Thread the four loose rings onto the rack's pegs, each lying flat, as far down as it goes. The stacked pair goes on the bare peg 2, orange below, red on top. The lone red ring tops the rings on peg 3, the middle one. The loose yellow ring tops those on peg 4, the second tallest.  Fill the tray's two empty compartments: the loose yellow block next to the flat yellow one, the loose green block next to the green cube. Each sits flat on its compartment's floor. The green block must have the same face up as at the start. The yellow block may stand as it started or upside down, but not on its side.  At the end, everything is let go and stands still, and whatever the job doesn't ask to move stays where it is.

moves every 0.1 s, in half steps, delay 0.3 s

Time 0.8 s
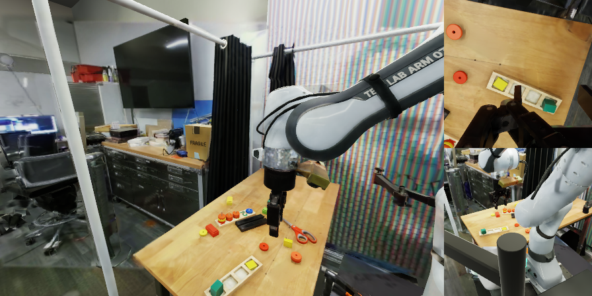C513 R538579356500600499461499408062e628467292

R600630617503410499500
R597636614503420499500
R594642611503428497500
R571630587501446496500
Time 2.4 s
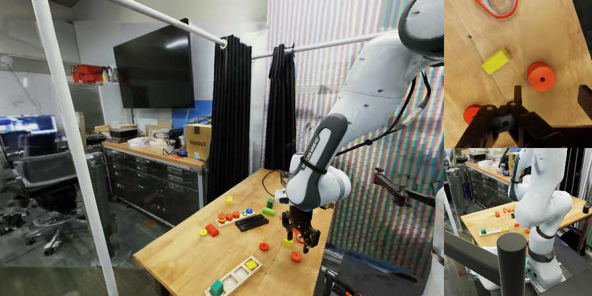C513 R569623389500600499547499412062e596466328

hold
R501520498
R501538498
R501552496
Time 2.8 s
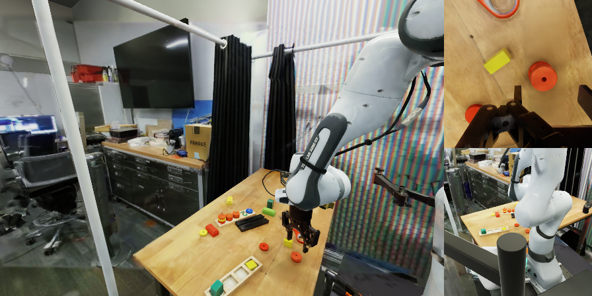C513 R569623389500600500547500412062e596466329

R501562496
R501556498
R501546503
R502530507
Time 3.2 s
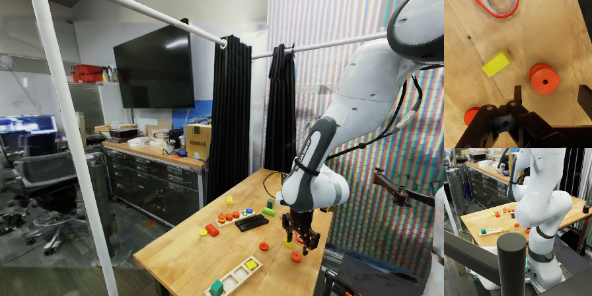C513 R569626389498600500546501411062e592467331

R500516506
R498508506
R496502505
R495502502
